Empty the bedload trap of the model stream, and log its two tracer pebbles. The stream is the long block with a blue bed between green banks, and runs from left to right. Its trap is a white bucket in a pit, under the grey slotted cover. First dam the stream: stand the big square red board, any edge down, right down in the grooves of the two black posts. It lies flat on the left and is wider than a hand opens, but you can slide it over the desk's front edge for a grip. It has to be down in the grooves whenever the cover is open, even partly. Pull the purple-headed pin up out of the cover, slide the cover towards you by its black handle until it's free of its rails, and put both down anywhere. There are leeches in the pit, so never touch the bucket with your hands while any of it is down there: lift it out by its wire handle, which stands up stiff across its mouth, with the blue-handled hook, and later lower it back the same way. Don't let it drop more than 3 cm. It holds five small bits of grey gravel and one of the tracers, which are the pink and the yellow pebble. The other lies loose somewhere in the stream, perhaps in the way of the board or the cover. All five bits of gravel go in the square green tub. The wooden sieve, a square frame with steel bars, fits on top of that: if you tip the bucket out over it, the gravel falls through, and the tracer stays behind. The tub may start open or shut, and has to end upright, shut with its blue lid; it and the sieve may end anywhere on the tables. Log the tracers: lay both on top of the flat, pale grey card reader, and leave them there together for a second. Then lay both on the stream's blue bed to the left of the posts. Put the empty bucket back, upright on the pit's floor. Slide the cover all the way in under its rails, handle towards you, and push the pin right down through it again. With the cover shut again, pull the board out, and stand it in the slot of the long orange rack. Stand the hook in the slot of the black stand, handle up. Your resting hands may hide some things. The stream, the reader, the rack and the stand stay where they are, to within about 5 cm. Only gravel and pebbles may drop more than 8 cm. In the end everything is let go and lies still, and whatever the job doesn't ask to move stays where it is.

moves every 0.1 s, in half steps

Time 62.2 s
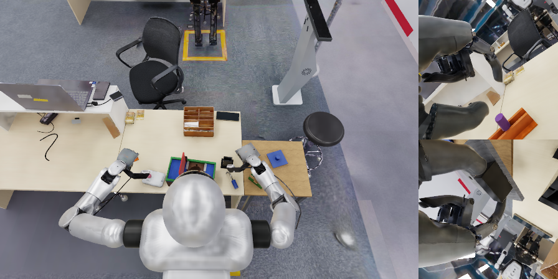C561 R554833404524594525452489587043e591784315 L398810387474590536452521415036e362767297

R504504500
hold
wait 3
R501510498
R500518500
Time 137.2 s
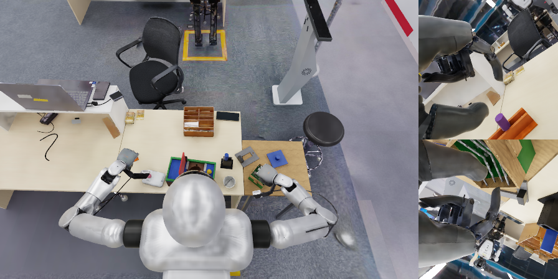C561 R577827368499596529425480563023e624766295 L398810387474590536452521415038e362767297

R620480491505496485500e535444489
R574484495502498490500e520466494
R530490500e508486497
R505496502
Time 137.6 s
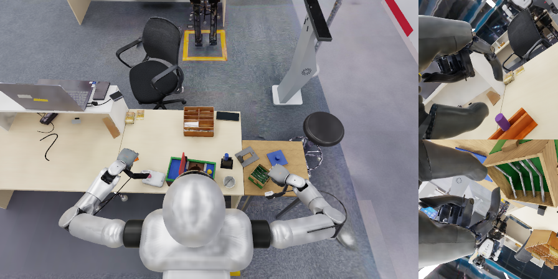C561 R590825367504595531423483562023e628760293 L398810387474590536452521415038e362767297

hold
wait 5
R500512500
R500524500
R496522498
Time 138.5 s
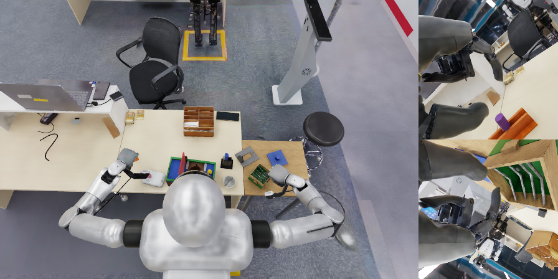C561 R591827368504595531423483562023e627761294 L398810387474590536452521415038e362767297

R495524496
R499530497
R497526497
R495526498
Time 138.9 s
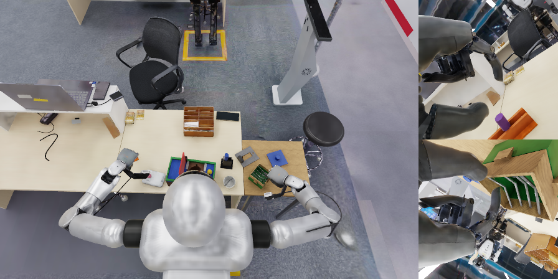C561 R591831368504595531423483562023e625764295 L398810387474590536452521415038e362767297

R497530497
R497526497
R497512497499500502479
R497504497500500500479
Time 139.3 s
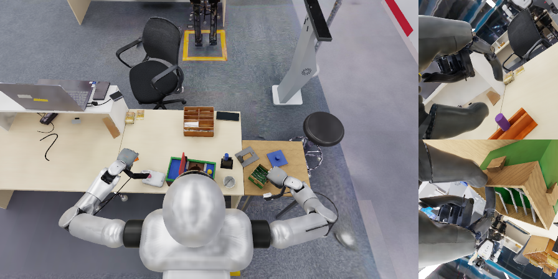C561 R590835368504595531424483562003e623767296 L398810387474590536452521415038e362767297

R497502497
R499502497
R502504496
R502504496
R506472496
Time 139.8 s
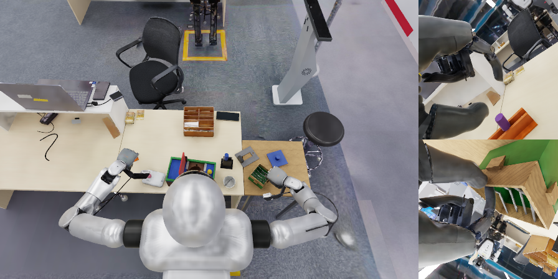C561 R590835368504595531423483562002e624766295 L398810387474590536452521415038e362767297

R508440497
R538434499505508493500
R564446498509516489500
R576454492507518488500
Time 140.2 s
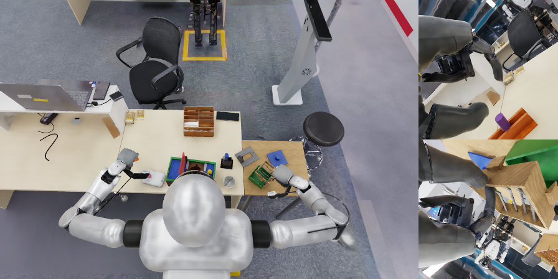C561 R596825367509594533426484566002e629758291 L398810387474590536452521415038e362767297

R574454491507516490500
R544470495505510493500
R516488498
hold
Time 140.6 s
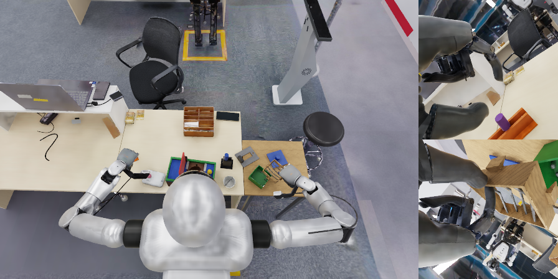C561 R605819366516592535431485571002e633751288 L398810387474590536452521415038e362767297

hold
hold
R501500507502502501500e497506501
R507508518503508503500e492522499
R515520526505518504500e484542497
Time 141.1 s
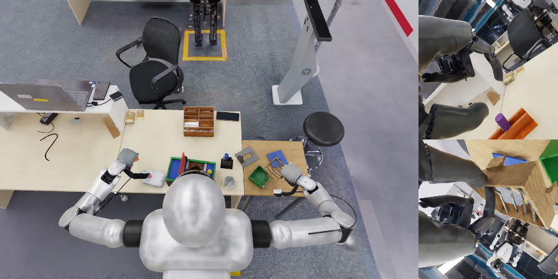C561 R607819368516592536433484572002e632752288 L398810387474590536452521415038e362767297

R525536522503526508500e476558490
R539552511501536512500e471568481
R552568492497542512500e465570471
R560576472493544512500e463566464
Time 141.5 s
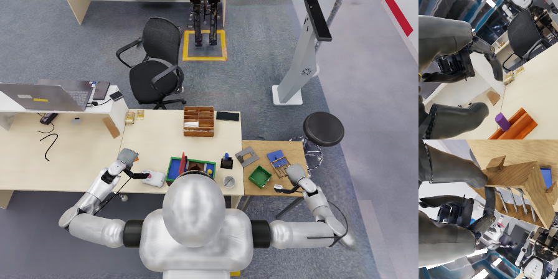C561 R618827372521592533457478588002e626765284 L398810387474590536452521415038e362767297

R561578455491544511500e464558462
R551570448490536509500e470544465
R529548458490522507500e480528476
R509524480496510505500e490512489
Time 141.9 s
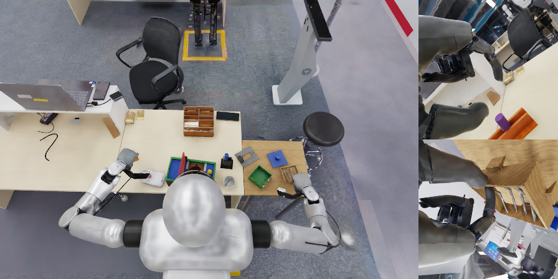C561 R628837365523594524478481596002e621773278 L398810387474590536452521415038e362767297

R498508495
hold
hold
hold
R498506499
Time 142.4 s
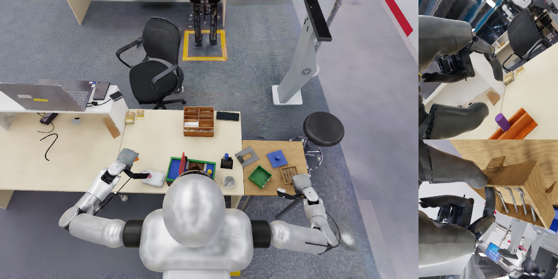C561 R628838364522595523479481596002e621773278 L398810387474590536452521415038e362767297

R498514499
R499516502
R498514504
R498514504
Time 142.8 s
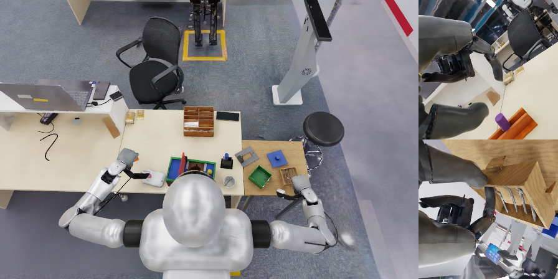C561 R628842364522595523479482596002e619775279 L398810387474590536452521415038e362767297

R498516504
R498508504502498501526
R498500504502498501526
R499500502500500500514
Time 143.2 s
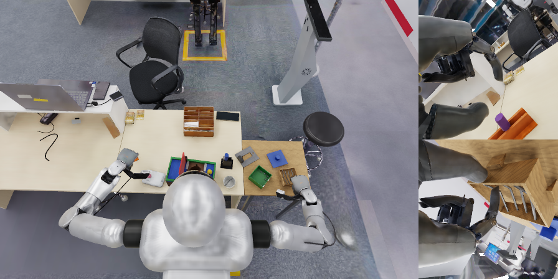C561 R628843364522595524479481596020e618776280 L398810387474590536452521415038e362767297

hold
hold
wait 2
R498468505
R495438511502504501500
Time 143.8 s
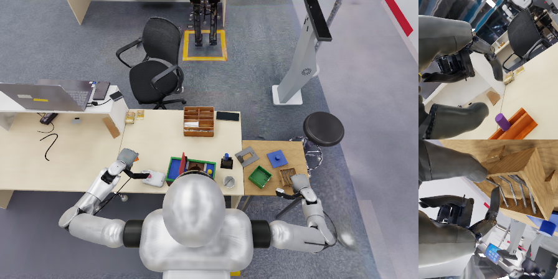C561 R627839366521595524480480596021e619775279 L398810387474590536452521415038e362767297

R493436530504512502511
R485454544503516503511
R479454558507518505513
R477450567508520506510
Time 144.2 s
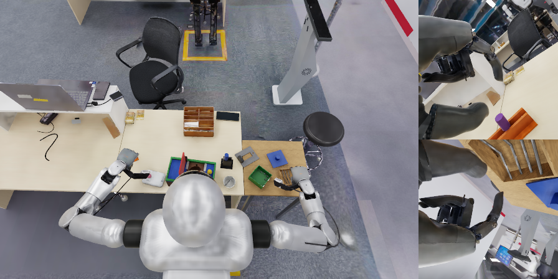C561 R624829375523595523493478597034e621773280 L398810387474590536452521415038e362767297

R484470541505512504506
R494488515
hold
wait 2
R507504514502508501500e492510509
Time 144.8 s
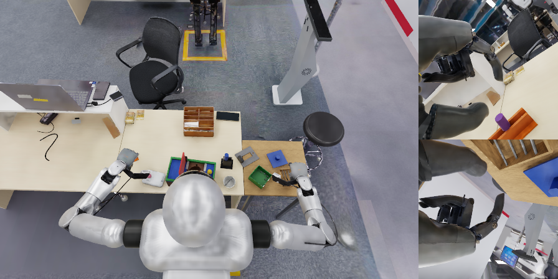C561 R623827379522594524497476597036e619775283 L398810387474590536452521415038e362767297

R516518544502528505500e466534538
R509536580501548513500e434554576
R476542610499554522500e407556612
R434536620496546524500e395538629
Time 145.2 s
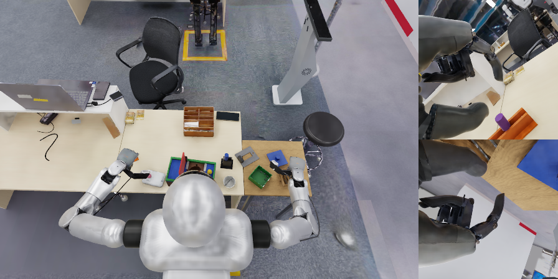C561 R624835393521597514531480593036e607783297 L398810387474590536452521415038e362767297

R408520610492534523500e401516621
R420504578495518515500e431500583
R456494540501504507500e469498537
R489496510
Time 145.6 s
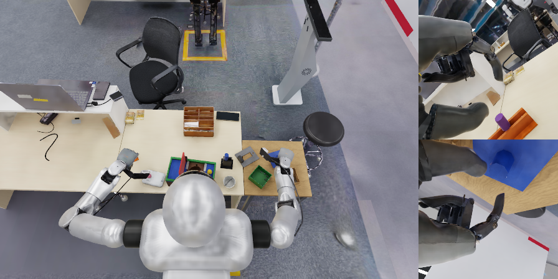C561 R613837406514599509544486589036e595784311 L398810387474590536452521415038e362767297

hold
hold
hold
R500512500
R500524500
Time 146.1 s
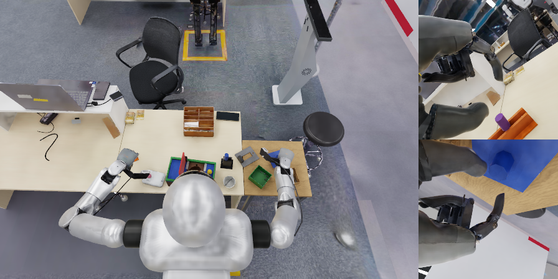C561 R613838406514599509544486589036e594784312 L398810387474590536452521415038e362767297

R497526501
R497524503
R497526503
R497524503
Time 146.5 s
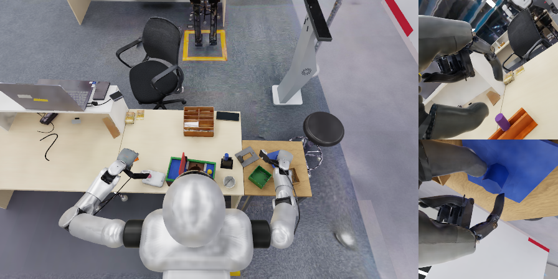C561 R613844406514599509544486589036e592783315 L398810387474590536452521415038e362767297

R497512503500500500461
R498500504500500500461
R499498502500500500479
R499498502500500500479
R500498500500500500479
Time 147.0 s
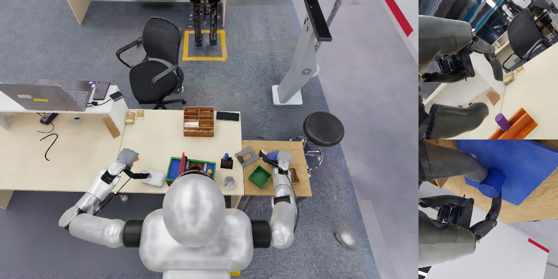C561 R613845406514599508544486589025e591783316 L398810387474590536452521415038e362767297

R497470497
R492442492500496500490
R481444470501486498490
R469458451499480497490
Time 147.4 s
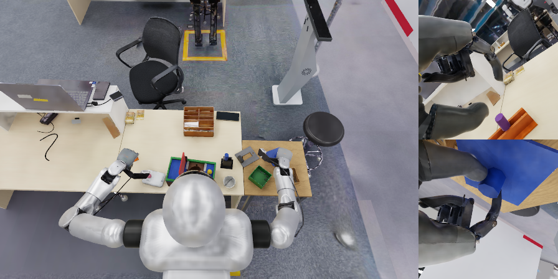C561 R608834404513599510538486591025e596786307 L398810387474590536452521415038e362767297

R461466444498478499490
R463464445498478499490
R482482466499488497490
R500500485
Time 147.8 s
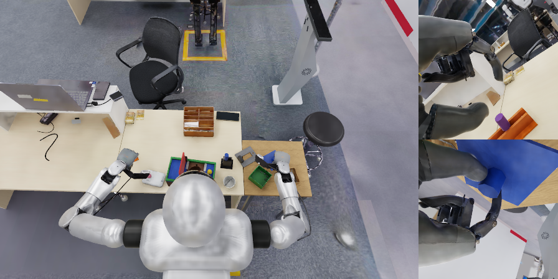C561 R602828396512599511527486595025e602787297 L398810387474590536452521415038e362767297

R502502495
hold
hold
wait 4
R486502492500494500490e498504490
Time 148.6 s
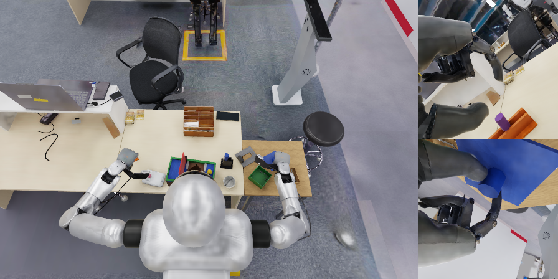C561 R602828395513599511526486595025e602787295 L398810387474590536452521415038e362767297

R452510464501478503490e490516463
R415518430503462503490e481526428
R401522402501456503490e477526407
R416518398497462503490e478520410
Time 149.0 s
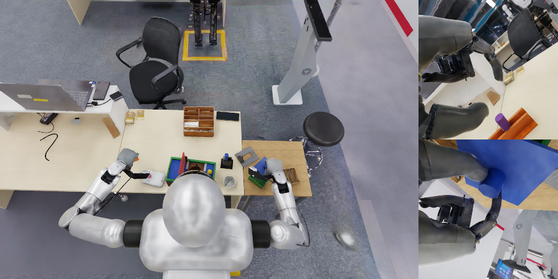C561 R587829382509598517501483599025e599791284 L398810387474590536452521415038e362767297

R448514425497476503490e484510436
R477510464497490501490e491504470
R491504490
R496502498
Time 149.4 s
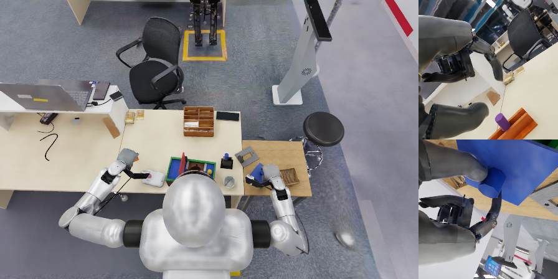C561 R582830375507598516494484599025e597792277 L398810387474590536452521415038e362767297

hold
hold
R496512498
R499524497
R497524497
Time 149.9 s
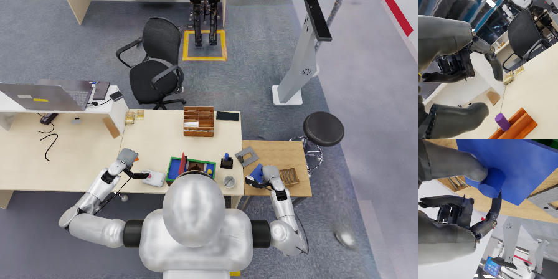C561 R582833375507598516494484599025e597792277 L398810387474590536452521415038e362767297

R499520497
R498518499
R498512499499500502521
R497504501499500502521
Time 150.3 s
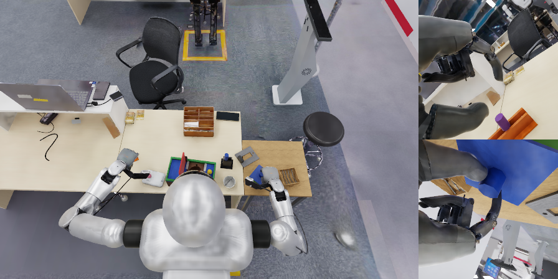C561 R582836374507598516494484599030e596793277 L398810387474590536452521415038e362767297

R497500501500500500514
hold
hold
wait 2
R497470503
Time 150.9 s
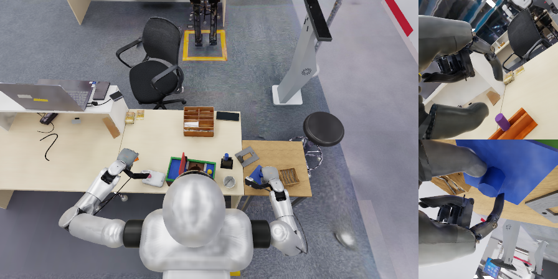C561 R582835374507599516494485599036e596793277 L398810387474590536452521415038e362767297

R491442505499498502500
R474438515502490505500
R455450524499484506500
R468468519500490504500
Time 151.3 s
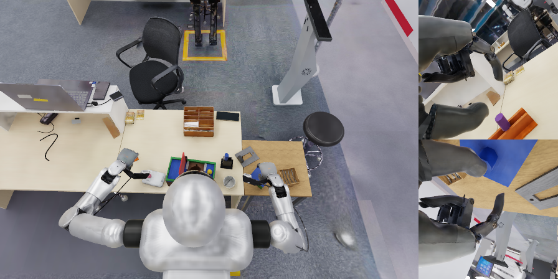C561 R576825377502599515488486598036e597792279 L398810387474590536452521415038e362767297

R493484512
hold
hold
L521498503500500496500e507508505
L575494509499502482500e525526518
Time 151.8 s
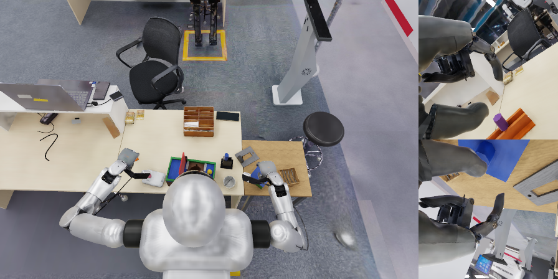C561 R575824378502599515487485598036e597792281 L401810388477590536453522414038e364769298

L645480513499504467500e549546537
L705458511500508456500e573558552
L740430500498514451500e595560563
L751406481495522452500e609552570
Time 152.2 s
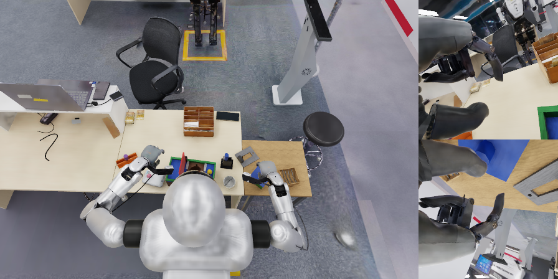C561 R575824378502599516487485598036e597792281 L436803389503594534457532416038e376779306

L739388463497526457500e614538568
L705386450500528465500e607522560
L656402448500524474500e587510547
L592436464500516485500e555504529
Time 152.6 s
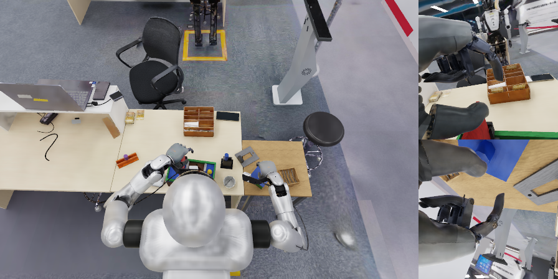C561 R575824378502599516487485598036e597792281 L480781379533590528451542423038e398784319

L538472484502508495500e523500512
L508494497
hold
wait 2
L505508502497498501500e505500502
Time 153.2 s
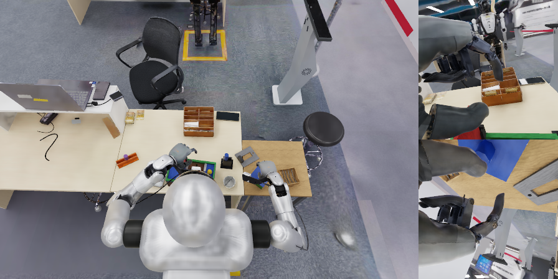C561 R575824378502599516487485598036e597792281 L483779377535589528450543425038e400784320

L516530509488498503500e522502505
L534558513476498505500e542506510
L551582509468498508500e558506512
L563596501464498513500e569504513
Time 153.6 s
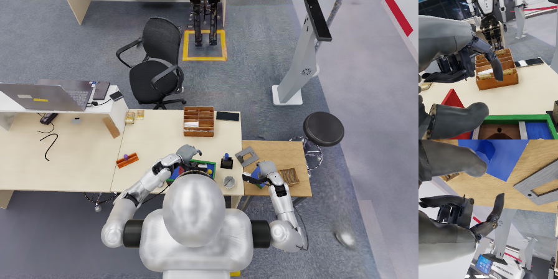C561 R575824378502599516487485598036e597792281 L490793380529595512450525417038e409785321

L567598492463498514500e573500512
L564592482467500516500e572498510
L554580476471502516500e565496507
L544560475477502514500e550494505
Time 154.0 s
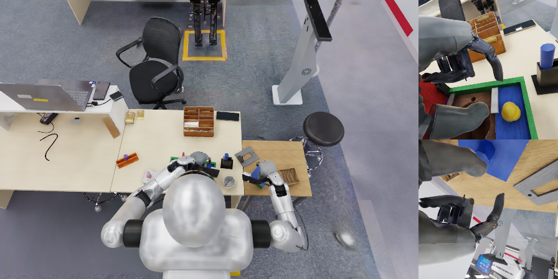C561 R575824378502599516487485598036e597792281 L501812376518598489449500414038e422785323

L527536483485500509500e533496504
L514512493e514498502
L505502498
hold
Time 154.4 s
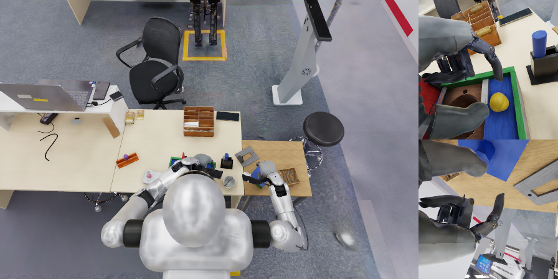C561 R575824378502599516487485598036e597792281 L504815375515598485449495414038e425785324

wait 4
L499508497
L498516495
L498526495
L497532497
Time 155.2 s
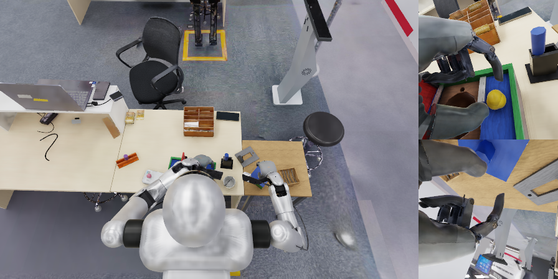C561 R575824378502599516487485598036e597792281 L504818375515598485449495414038e425785323

L498532499
L499532497
L500520496500500500461
L500508496500502500461
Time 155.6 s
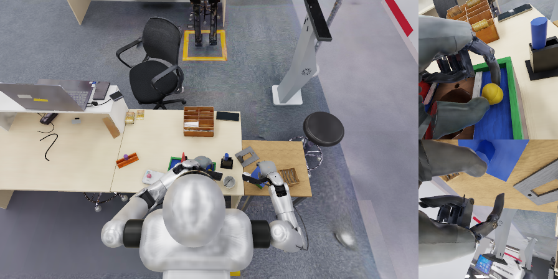C561 R575824378502599516487485598036e597792281 L504822375516598486449496414025e426785323

L498506495498502499480
L497506497497500501480
L496508498499500502480
L487466499502500501490
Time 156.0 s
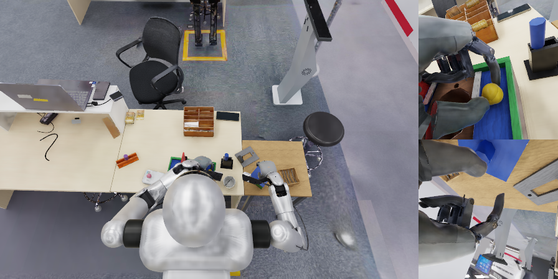C561 R575824378502599516487485598036e597792281 L504821374515598485449495414025e424785323

L479424497504502500490
L462402501513506495490
L446406505518508493490
L435410504519508495490e450504494
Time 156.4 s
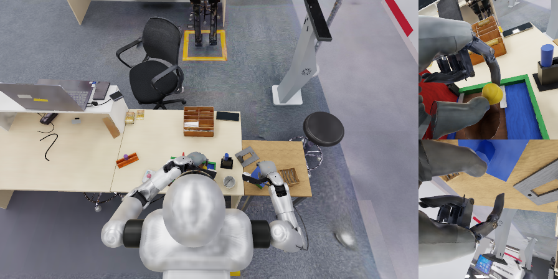C561 R575824378502599516487485598036e597792281 L495803374517598493445504417025e416785323

L435410504519508495490e457502494
L439412500518508493490
L438414501518510495490
L437410503519510495490
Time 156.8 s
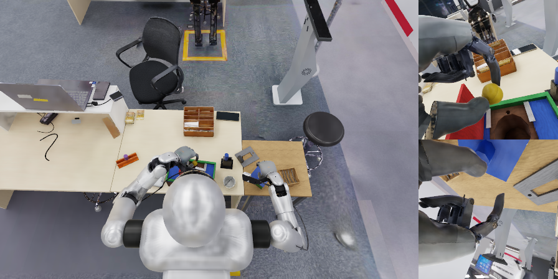C561 R575824378502599516487485598036e597792281 L483785373521598504439516422025e406783323

L437408505519508495490
L437408503519508495490
L437408503519508495490
L436408501519508495490
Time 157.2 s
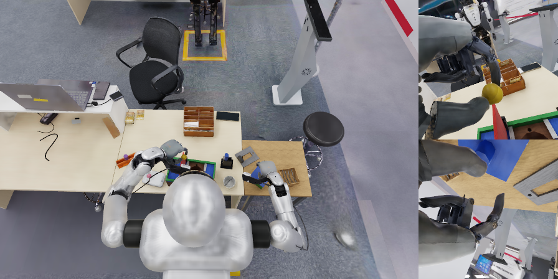C561 R575824378502599516487485598036e597792281 L470767373525596514435528429025e395777326

L436408501521508496490
L462444503514504497490e456464507
L488482503e477480503
hold
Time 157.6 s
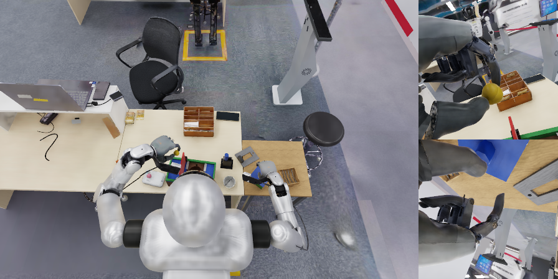C561 R575824378502599516487485598036e597792281 L464758373527594521434534433025e388772327

hold
L500496500
L500496500
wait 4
L496512509496498498490e497502497
L483550528490494498490e490510483
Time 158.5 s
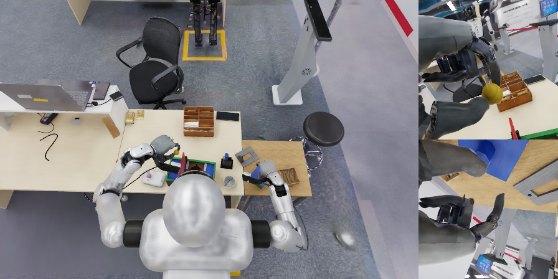C561 R575824378502599516487485598036e597792281 L463760375528594520435534432025e387772326

L463608549480488500490e482522466
L441664555473484506490e475528452
L415708539473484512490e471528441
L395734506473490521490e469526436
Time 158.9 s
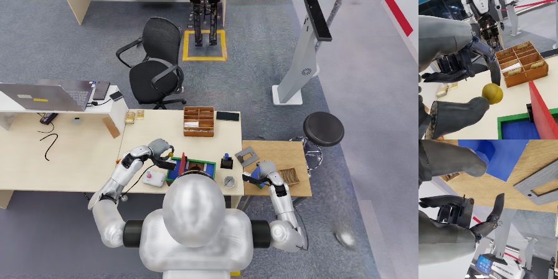C561 R575824378502599516487485598036e597792281 L449793385522597508440520422025e382777317

L379740467473498527490e472522435
L381716437475506528490e474516440
L397670426478508525490e479510454
L433604442486506518490e487506470
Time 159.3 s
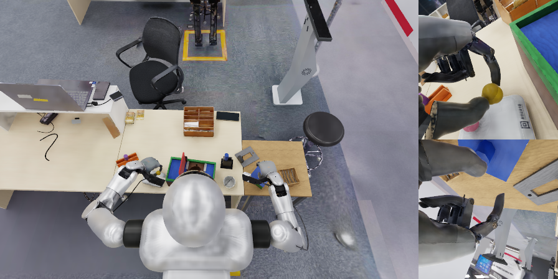C561 R575824378502599516487485598036e597792281 L429830376505600495436499423025e378780307

L473542473492502508490e495502487
L495510491
L500504496
L500504496
L500504496
L500504496
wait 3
